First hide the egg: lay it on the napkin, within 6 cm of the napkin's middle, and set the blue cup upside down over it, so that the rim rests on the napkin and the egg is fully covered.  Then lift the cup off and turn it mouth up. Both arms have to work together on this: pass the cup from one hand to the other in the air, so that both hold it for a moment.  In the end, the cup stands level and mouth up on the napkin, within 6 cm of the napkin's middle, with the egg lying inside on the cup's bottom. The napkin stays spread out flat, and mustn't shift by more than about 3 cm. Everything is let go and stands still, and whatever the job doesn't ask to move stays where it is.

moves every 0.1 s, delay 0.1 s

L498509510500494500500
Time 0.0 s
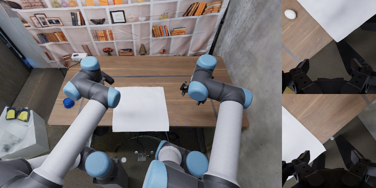C556 R572689369502600500576499434085 L445693367497600496577499436085

L495518519501487500500
L492530530501480500500
L490535534501477500500
L488543541500472500500
L487546545500469500500
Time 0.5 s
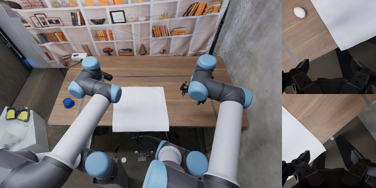C556 R572689369502600500576499434085 L442703379499600497591500458085

L486551549500466500500
L485552550500466500500
L485552550501465500500
L486550550501466501500
L487546546501468501500
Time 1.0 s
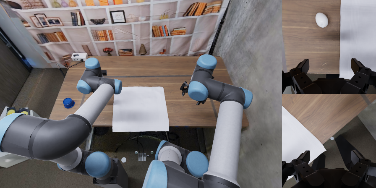C556 R572689369502600500576499434085 L434725402500600499599500510085

L488542543500471500500
L489536535500476500500
L491532531500479500500
L492525524500483500500
L493521520501486500500
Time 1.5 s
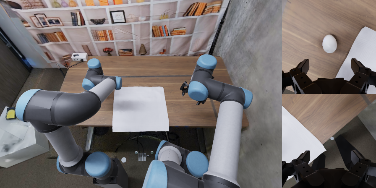C556 R572689369502600500576499434085 L429742420500600500587500549085

L496512510500492500500
L498506503500497500500
hold
L499501499
L499501499
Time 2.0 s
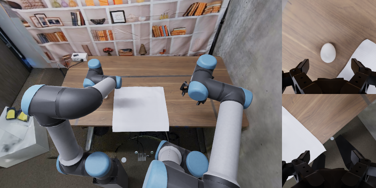C556 R572689369502600500576499434085 L428746424500600501582500557085

L499501499
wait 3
L498513499500501500481
L496524499500502500481
L496533499500503500482
L497534500
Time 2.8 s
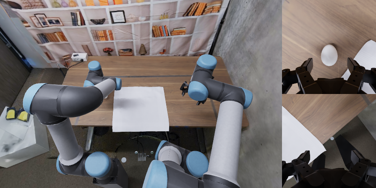C556 R572689369502600500576499434085 L427751424500600501583500556068

L499530499
L499525499
L500510498499500500460
L500501499499500500460
L500496499500500500460
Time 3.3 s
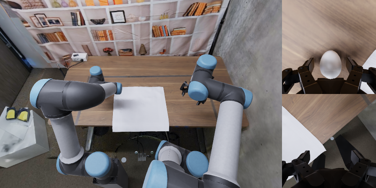C556 R572689369502600500576499434085 L426761424500600500584500555058

L500498500501500500460
L500499500501500500460
L500499500500500500460
L500499500500500500460
L500489500
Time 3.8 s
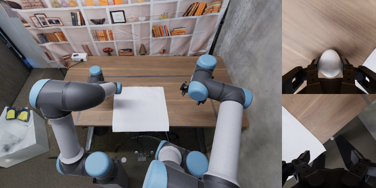C556 R572689369502600500576499434085 L426761423500600500584500555040

L501479501
L504467499500502500490
L507462498500504500490
L521461491500513500490
L532464487501520500490
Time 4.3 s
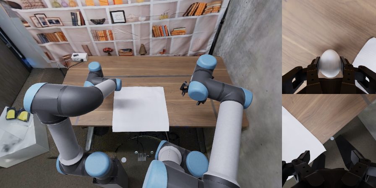C556 R572689369502600500576499434085 L428750422500600499586500552040

L547476480501529500490
L552487477501532500490
L557497473500535500490
L557498473500535500490
L558499472500536500490
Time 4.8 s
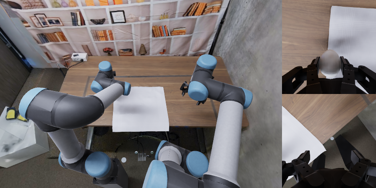C556 R572689369502600500576499434085 L450742414500600500600500508040

L558498473500536500490
L558499473500536500490
L558499473500535500490
L554505473500533500490
L551510475500531500490
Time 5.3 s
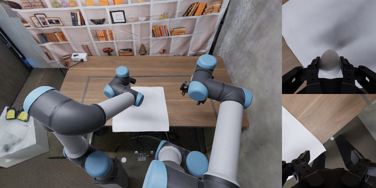C556 R572689369502600500576499434085 L477742402500600500588500453040

L537524482500523500490
L526534488500516500490
L511538494500507500490
L505534496500503500490
L501526498
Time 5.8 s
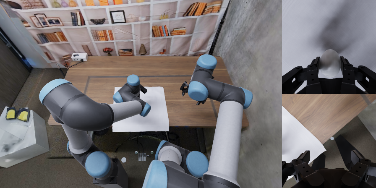C556 R572689369502600500576499434085 L490753397500600501572500431040

L501521498
L501511499499501501526
L500506499499500501526
L500501499500500500526
L501501499500500500521
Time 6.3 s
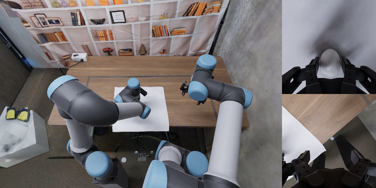C556 R572689369502600500576499434085 L490760397500600500572500431051

L501501499500501500509
hold
hold
hold
L500490499
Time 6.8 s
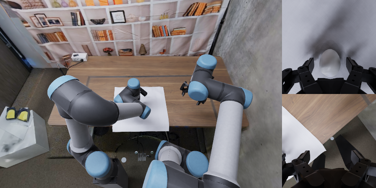C556 R572689369502600500576499434085 L490760397500600500572500430066

L500479500
L499465500500500500519
L498458501500499500519
L482456503501496500519
L466458506501494500507
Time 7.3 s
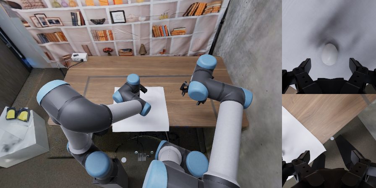C556 R572689369502600500576499434085 L489748396500600499572500431081

L444474509501490499500
L433489510500488499500
L425500510500487500500
L425501509500487500500
L424502509500487500500
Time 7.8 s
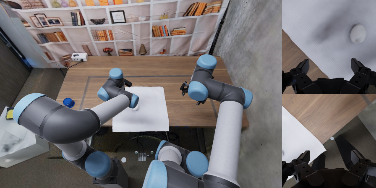C556 R572689369502600500576499434085 L462740399500600500583500444085

L424503508500487500500
L424503509500487500500
L425502509501487500500
L424502510501487500500
L424502510501487500500
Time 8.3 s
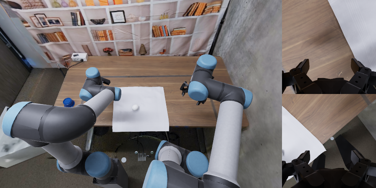C556 R572689369502600500576499434085 L427742401500600500592500462085

L424503510500487500500
L424503510500487500500
L424503510500487500500
L425502509500487500500
L430502508500488500500
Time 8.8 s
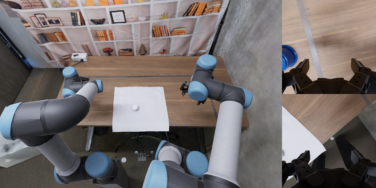C556 R572689369502600500576499434085 L393743404500600500598500482085

L435502507500489500500
L445502507500491500500
L451502506500492500500
L461502504500493500500
L467501503500494500500
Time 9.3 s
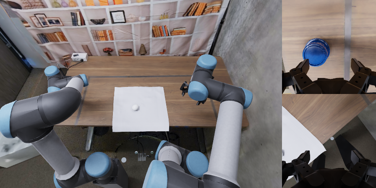C556 R572689369502600500576499434085 L366744406500600500600500497085

L482500502500497500500
L492500501
hold
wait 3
L495511500
L492522501
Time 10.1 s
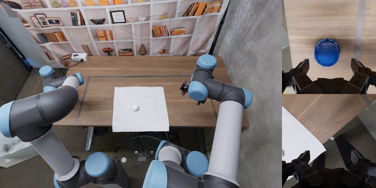C556 R572689369502600500576499434085 L360745407500600500600500501085

L492532500
L496534499
L498530499
L500524499
L500509499500500500460
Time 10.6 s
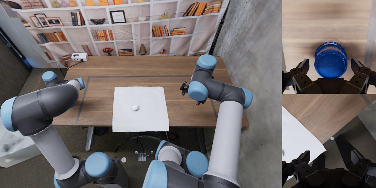C556 R572689369502600500576499434085 L358757407500600500600500501085

L500498498500500500460
L500494499500500500460
L500497499500500500460
L500499500500500500460
L500499500500500500460
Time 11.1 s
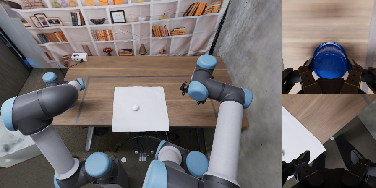C556 R572689369502600500576499434085 L358758407500600500600500501063

R492507506498504505500 L500488500500500500460
R484513512496507511500 L500478500
R475520520493512517500 L504466500
R472522523492513519500 L507461500
R467527528491517523500 L525461497
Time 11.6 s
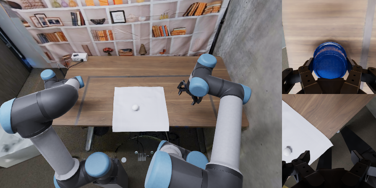C556 R565694373487599493568504427085 L358751406500600499600500501063

R463529530490518526500 L540466494
R460531533489519528500 L559480490
R459533534489519528500 L567491488
R460533534489520528500 L573498487
R460533534488520528500 L573498488
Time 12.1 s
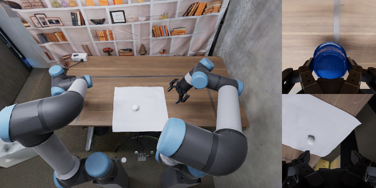C556 R547708386445582486540512409085 L381741403500600500600500501063

R464530532489518526500 L572499487
R466528530490517524500 L573500487
R472524525492515520500 L573500487
R474521522493513518500 L573499487
R480516517494509514500 L572499486
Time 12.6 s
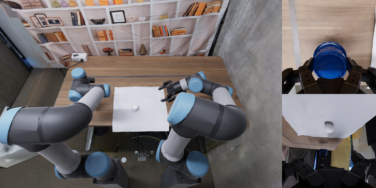C556 R531721399416553494510505401085 L414741399500600500600500501063

R483514514495508512500 L573500486
R491508508497504506500 L572500487
R496504503499502502500 L572500487
L566500487
L561500488
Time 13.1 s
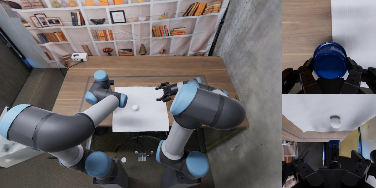C556 R525726403409542498501500400085 L447741394500600500600500501063

L551500489
L545500491
L535500492
L530500494
L517500496
